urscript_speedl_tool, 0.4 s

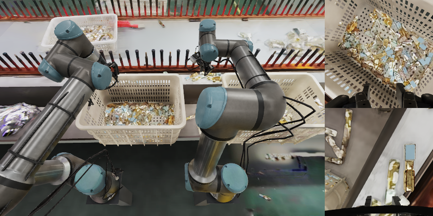R 250 733 757, 15 99 6, -50 3 86, 34. L -243 606 554, 20 97 14, -80 25 -54, 45. Camera 977, 0 83 56, 100 0 0

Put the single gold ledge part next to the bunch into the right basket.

speedl(in_tool([0.017, 0.025, 0.081, -0.04, 0.05, 0.03]), a=5) # right
rq_move(155) # right
speedl(in_tool([0.000, 0.000, 0.000, 0.00, 0.00, 0.00]), a=5) # left
rq_move(124) # left
